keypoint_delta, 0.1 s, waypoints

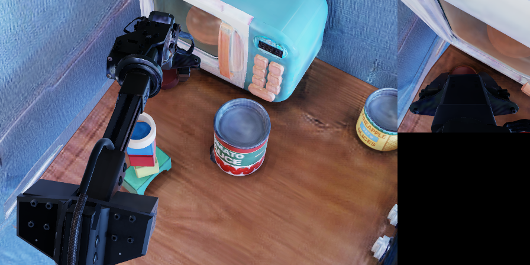R -48 760 474, 1 95 31, 100 0 -4, 42. Camera 781, 0 89 45, 100 0 0

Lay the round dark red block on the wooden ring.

R499459495543501495459501498
